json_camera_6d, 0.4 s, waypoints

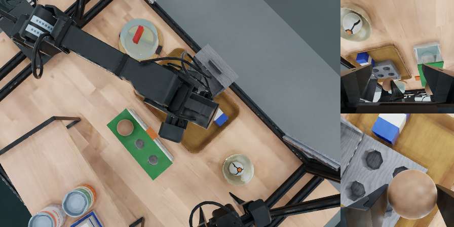R 43 -11 632, 26 15 95, -30 95 -6, 47. L 119 230 554, -21 -39 90, -90 43 -3, 79. Camera 732, 0 -7 -100
{"right": {"position": [0.043, -0.011, 0.632], "rotation": [0.917, 0.272, -0.292, -0.303, 0.951, -0.064], "gripper": 0.047}, "left": {"position": [0.119, 0.230, 0.554], "rotation": [0.371, 0.816, 0.444, -0.904, 0.426, -0.027], "gripper": 0.079}}

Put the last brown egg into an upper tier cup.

{"right": {"position": [-0.039, 0.047, 0.595], "rotation": [0.912, 0.283, -0.295, -0.317, 0.946, -0.071], "gripper": 0.040}, "left": {"position": [0.119, 0.230, 0.554], "rotation": [0.373, 0.816, 0.443, -0.904, 0.427, -0.025], "gripper": 0.080}}
